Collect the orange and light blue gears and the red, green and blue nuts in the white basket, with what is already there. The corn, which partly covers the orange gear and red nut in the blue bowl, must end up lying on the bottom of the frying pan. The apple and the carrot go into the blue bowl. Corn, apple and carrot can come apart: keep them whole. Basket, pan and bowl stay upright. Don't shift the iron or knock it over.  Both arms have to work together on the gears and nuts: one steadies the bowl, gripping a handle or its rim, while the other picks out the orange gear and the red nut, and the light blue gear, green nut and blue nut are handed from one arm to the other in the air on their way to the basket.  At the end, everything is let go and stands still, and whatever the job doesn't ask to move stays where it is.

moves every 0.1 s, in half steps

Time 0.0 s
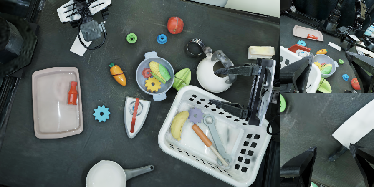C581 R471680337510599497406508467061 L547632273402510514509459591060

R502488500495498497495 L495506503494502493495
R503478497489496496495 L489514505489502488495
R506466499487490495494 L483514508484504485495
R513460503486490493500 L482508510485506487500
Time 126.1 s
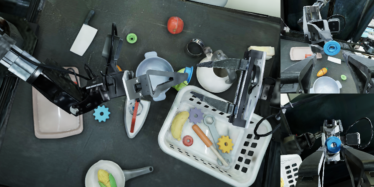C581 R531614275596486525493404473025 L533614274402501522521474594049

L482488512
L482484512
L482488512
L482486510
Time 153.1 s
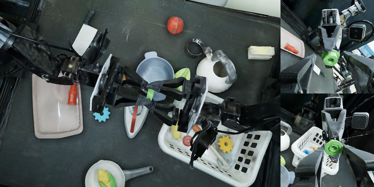C581 R514630268597501477481444419031 L509628268402500522513419557052

hold
hold
L498498502500500500495
L497498507500502500495
L497496505500500500494
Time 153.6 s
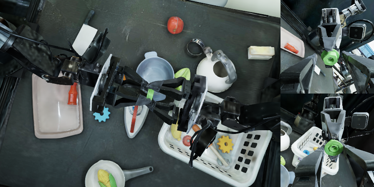C581 R514630268597501477481444419031 L509628268402500522513419557047

L497498503500500500494
L498498500500500500494
L498496498500500502494
L498496498500500502494
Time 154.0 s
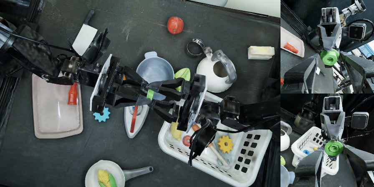C581 R514630268597501477481444419031 L509628269402500522513419557038

L497496497500500502494
L498498498500500500494
L500500500500500500494
L498500500502500500494
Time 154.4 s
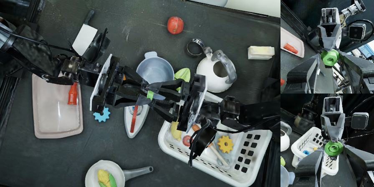C581 R514629268597501477481444419031 L509628269402500522513419557034

L498498498500500500495
L500500500500500500495
R500502500500500500530 L500500498500500500507
R500502498500500500530
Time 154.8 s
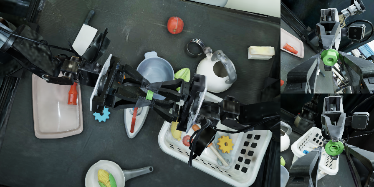C581 R514629268597501477481444419050 L508627269402500522513419557034

R500502500500500500518
L502504502
hold
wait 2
R490502502500502502500 L511506495499498496500
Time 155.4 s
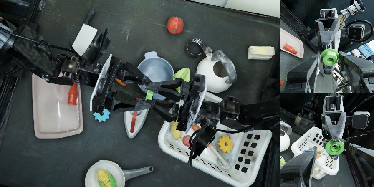C581 R514630268597501477481444419060 L508627269402500522513419557034

R480508502503504505500 L523512493499496494500
R472512504504504509500 L531512491498494492500
R468510505504506509500 L534516486498494490500
R464508504506506509500 L536516486496494491500
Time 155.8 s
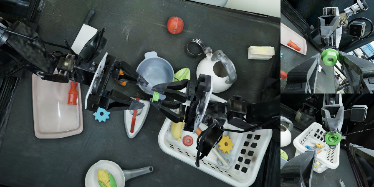C581 R511632268597506474482445418060 L513629268402504520509419558034

R474508502505504505500 L528512488496494493500
R477514499506506509500 L524520487495492489500
R478522495509510514500 L523526485495490485500
R478524495512512518500 L526530486494490481500
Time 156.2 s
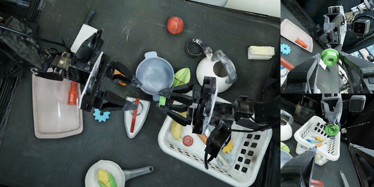C581 R507634267595513470481447417060 L516631265402511515500420560034

R479528498512510518500 L526530488494490481500
R480526504512508516500 L526534490493492479500
R481528506514508515500 L527532492493492479500
R483528506514508517500 L526534490493492479500
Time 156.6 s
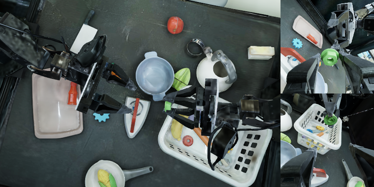C581 R504639266591525466481452415060 L520636263403522509488423562034

R483526506512508518500 L527536492493492479500
R489516507508506510500 L520526496497496484500
R491514504508506510500 L520528498497496484500
R489518505509506512500 L523530493496494480500
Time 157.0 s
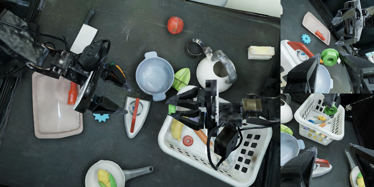C581 R501644266586535463481456412060 L523639261405531504478426563034

R486522503512508516500 L527534492495494479500
R488516503511508514500 L527534494495494479500
R488516503511508514500 L527534492497494476500
R488514503511508514500 L527536494498494474500
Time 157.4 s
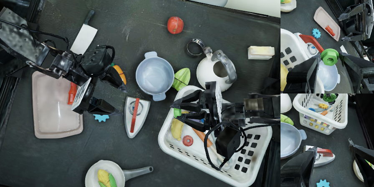C581 R498649266580546462479461410060 L527645259410544499466430563034

R488516501512508516500 L526534490497494476500
R490512502509506514500 L523528493495496479500
R490514502509506514500 L519522492498496480500
R490514502512508516500 L519522494497496478500
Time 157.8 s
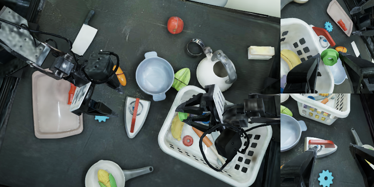C581 R495653266573557461478466409060 L532650258417556495454436562034

R488518503514508517500 L521522491499494478500
R492516502511508514500 L515516493498496482500
R490520502511508514500 L517518492500496480500
R490522500512508518500 L519520492499496478500
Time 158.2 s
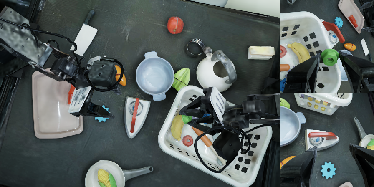C581 R492656265565566462475472407060 L535654256425566493444443560034

R490522500513508520500 L521524491500494473500
R492520502512508516500 L515520493500496480500
R492520502511508514500 L515522493499496478500
R490522502514508515500 L516524490501496475500
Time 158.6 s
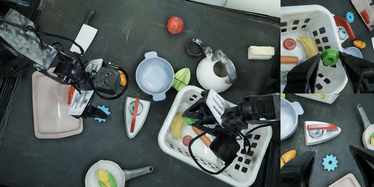C581 R490660265557574464472476407060 L538657255433574491436450558034

R488522501517510519500 L520528489502494473500
R490514500511506514500 L514520491502496481500
R489518498512508516500 L513520487502494479500
R487520495512510518500 L517522486503494475500
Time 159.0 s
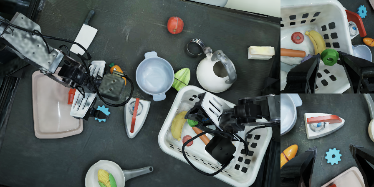C581 R487664266546583469469482407060 L542661254445583491428459556034

R484522493515512519500 L521524485502494471500
R482522494517514519500 L521526485504492470500
R480524492519516520500 L521526485505492468500
R482522492517514519500 L519524485504492472500
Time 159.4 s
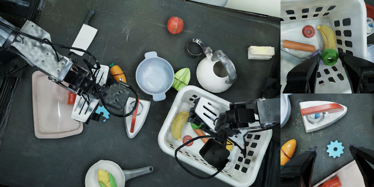C581 R484669266533591475464488408060 L545666252461592491419471552034

R482522492517514521500 L520524487506492470500
R482522494519514520500 L518526490506494470500
R482520492518514518500 L516524488506494472500
R488510492511508512500 L510514492504496483500
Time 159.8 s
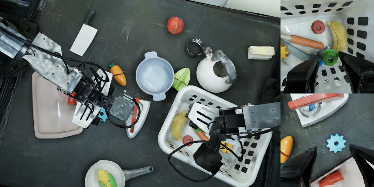C581 R481673266521596483458494410060 L548670251477597493414483548034

R488508494508508510500 L508514492504496483500
R490508494511508512500 L507516494504498481500
R486512493513510513500 L509520494505496478500
R486510493511510514500 L509518494506496480500
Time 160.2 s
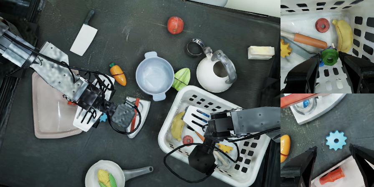C581 R479676265513599489454497411060 L549672251487599496412490546034

R490506494508506508500 L507512494503496485500
R493504495506504507500 L503510495502498491500
R495502495505504505500 L501512496503498493500
R495500495505504505500 L503514495503498493500
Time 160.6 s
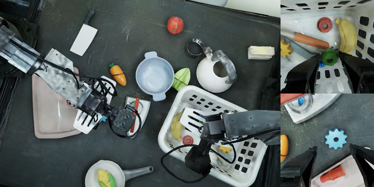C581 R478677265509599493451498413060 L550675251492600498411494546034

R495498495503504505500 L503512495501498494500
R495500495503504505500 L505510495
R495500495 L503510495501498496500
R495500495503502503500 L503512497
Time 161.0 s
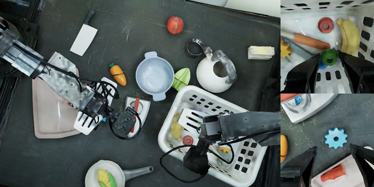C581 R478678266506600496450499414060 L550677251495600498411496545034

R495498495503502503500 L501510496501498496500
R494498493505504505500 L503510495
R494500493503504505500 L501510496501498494500
R495498495503502503500 L503510495501498494500
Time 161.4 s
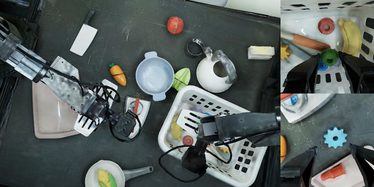C581 R477679265503600498448500415060 L550678251497600499411498545034

R495498495503502503500 L501510496
R495498495503504503500 L503510495501498496500
R497498495503502503500 L503508495
R495496495 L503506495
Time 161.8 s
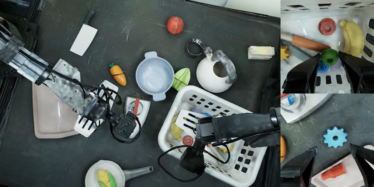C581 R477680265501600500447501415060 L550680251499600499411499545034

R497494495 L503502495
R497494495 L501500496
R499494496 L501500496
R499494496 L503500495
R499494496 L501500496
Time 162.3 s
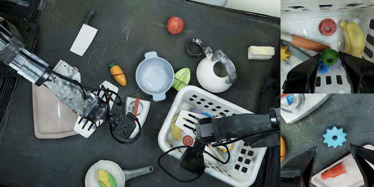C581 R477680265501600501446501416060 L550680250499600499410499544034

R499496496
R498496498
hold
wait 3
R500504498 L502500500500500498514
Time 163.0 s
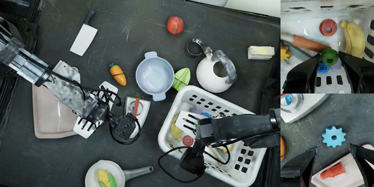C581 R476679265500600501447501415060 L550680250500600499410500544036

R499510494 L500498500500500500511
R499516494 L500500500500500500505
R497520497
R493522497502498502500
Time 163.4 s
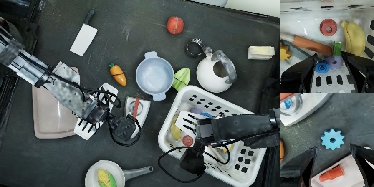C581 R477680264502600499447501415060 L550680250500600499410500544045

R492522500
R493524504
R495522505
R493524508
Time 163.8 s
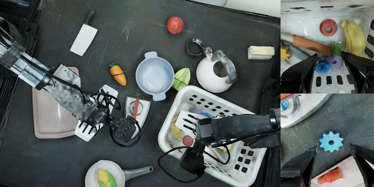C581 R477681262502600499448501415060 L550680250500600499410500544045

R492526510
R492526510
R492526510
R492526508
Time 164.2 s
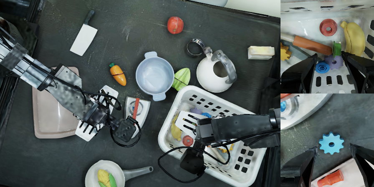C581 R477683262503600499448501415060 L550680250500600499410500544045

R492526508
R492526510
R492524508
R492526508
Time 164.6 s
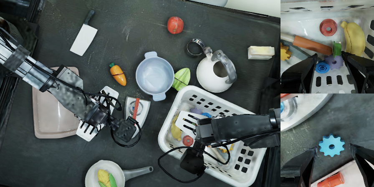C581 R477685262503600499447501415060 L550680250500600499410500544045

R490524510
R492520508
R490518510
R490516510
R490514508
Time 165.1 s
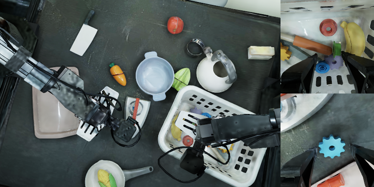C581 R477686262502600499447501415060 L550680250500600499410500544045

R490514510
R493512508
R497506505
R499504504
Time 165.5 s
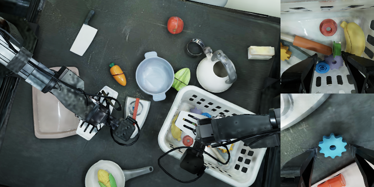C581 R476688263501600501447501415060 L550680250500600499410500544045

hold
hold
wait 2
R500500500500500500495 L500500500500500500515
R500500500500500500495 L500500500500500500515
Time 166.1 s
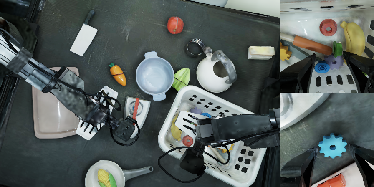C581 R476688263501600501447501415057 L550680250500600499410500544055

R500500500500500500494 L500500500500500500508
R500500500500500500494
R500502500500500500494
R500500500500500500494
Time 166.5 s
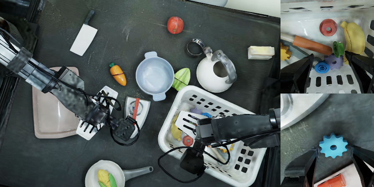C581 R476688263501600501447501415051 L550680250500600499410500544059

R500500500500500500495
R500500498498500500495
R504464499495498497507 L500468500
R508428500492498493500 L500436500
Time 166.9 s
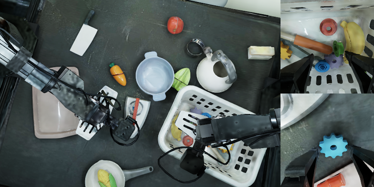C581 R476686263501600500448501415051 L551678250501600499410501544059

R519418502482494482500 L498430500
R527428502474488473500 L498442500
R534444505470486468500 L500456502
R534450505470486468500 L498456500
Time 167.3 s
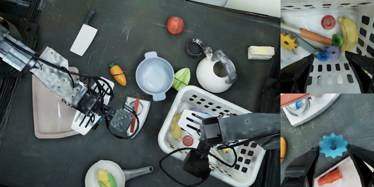C581 R479676263516598487452496412051 L551669250501600499410501544059

R536450506470486466500 L497458503
R536450506472486465500 L495458503499500504500
R534452507474486467500 L491460504494502520500
R532454505477488470500 L487460507489504533500
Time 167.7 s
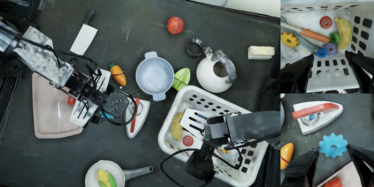C581 R485669264535590473458490410051 L549663249494600497411496545059

R530456506479488472500 L488466511489506541500
R530458506479488472500 L490470512489508541500
R530460506480488474500 L487472513489508541500
R530460508482488473500 L485476514489510541500
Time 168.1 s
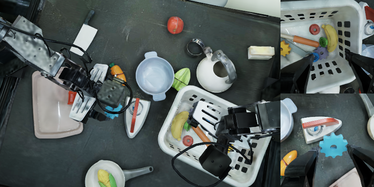C581 R488664264549581467461486409051 L547657250471595491415479548059

R528462508484488475500 L484478518491510541500
R528462506484490475500 L479478517491510543500
R528462506484490475500 L478478519493512543500
R531460510484488475500 L476476520493512543500
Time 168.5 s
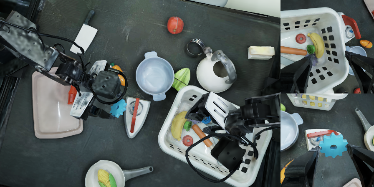C581 R493658264563568462465482408051 L541651252444582488428458555059

R529460510484488475500 L476478520495512540500
R531460510486488472500 L474478522497512540500
R531458510486488472500 L474476522497514542500
R531456510485488471500 L473474525499514541500
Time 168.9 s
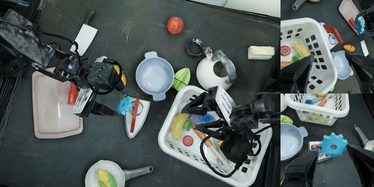C581 R498652265575554462468479408051 L536646255424564490445443561059

R530454508485488471500 L471472525499514541500
R530454508485488471500 L471472525501516541500
R532450507485488471500 L469470527503516540500
R532452505487488468500 L467470526505516540500
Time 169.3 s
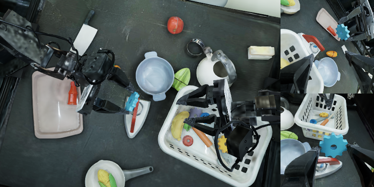C581 R503644266586537463471476407051 L530639259409541498467431564059

R532456507487486468500 L468472522506516538500
R532458505487486470500 L466472522509518539500
R530456504489486470500 L468472522510520537500
R529458502491486469500 L468470523512520536500
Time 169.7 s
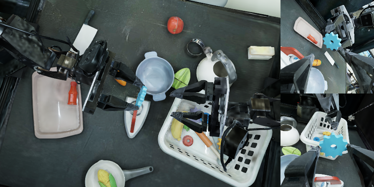C581 R509636268594517470475473407051 L523632263402518510492423563059

R531454501491486467500 L468470523514522534500
R533454501491486467500 L468472523516524533500
R524464499495490477500 L478478513511516522500
R513478495497496488500 L489488505505506511500
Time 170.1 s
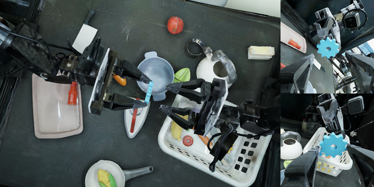C581 R513631269597502477478472407051 L518628266402501522512419557059

R506488490 L497494503
R504490491 L498496500
R504490491
R504490491 L498496500
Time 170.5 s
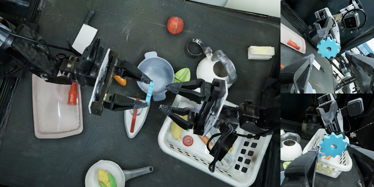C581 R514630269597501477478471407051 L518628266402500522513419557059

R503494495 L498498502
R502496498
R502496498
hold
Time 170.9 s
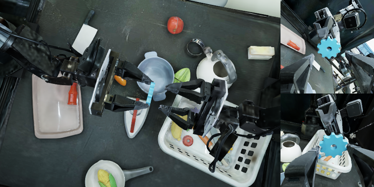C581 R514630269597500476478472407051 L518628266402500522513419557059

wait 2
L488498503
L478496503
L480498504
L484502503
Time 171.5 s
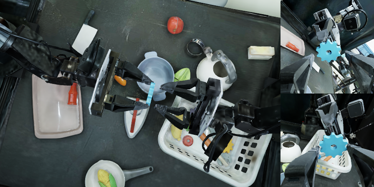C581 R514630268597500476477472407051 L515627266402499522513419557059

L484502503
L485502505
L483500506
L485502505
